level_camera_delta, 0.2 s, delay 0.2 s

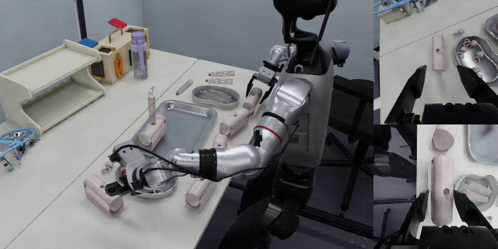R 238 689 1117, -43 83 -35, -87 -29 39, 48. L -156 635 637, -60 66 44, 70 16 70, 61. Camera 735, 0 58 81, 100 0 0

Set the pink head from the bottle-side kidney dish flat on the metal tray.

R496469506497504501486 L492514499497497498499
